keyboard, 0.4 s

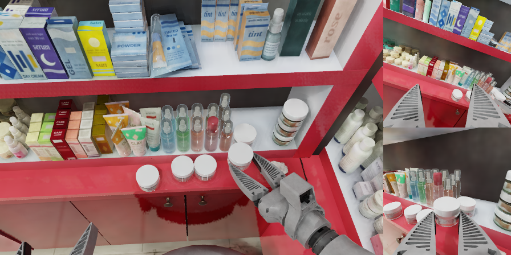R 127 663 347, -48 31 82, 86 0 51, 56. L -223 512 126, -3 34 94, 94 -32 15, 119. Camera 709, 0 82 57, 100 0 0

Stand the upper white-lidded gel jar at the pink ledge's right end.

R> a8 f27 s2 e1 x5
